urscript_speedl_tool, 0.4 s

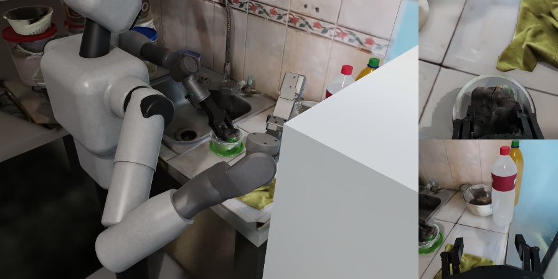R 195 483 741, 42 27 86, 89 2 -45, 72. L 62 725 1056, 57 76 -30, -46 0 -89, 53. Camera 949, 0 58 81, 100 0 0

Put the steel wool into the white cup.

speedl(in_tool([0.000, 0.000, 0.000, 0.00, 0.00, 0.00]), a=5) # right
rq_move(0) # right
speedl(in_tool([-0.006, 0.001, 0.010, 0.00, 0.00, 0.00]), a=5) # left
rq_move(116) # left
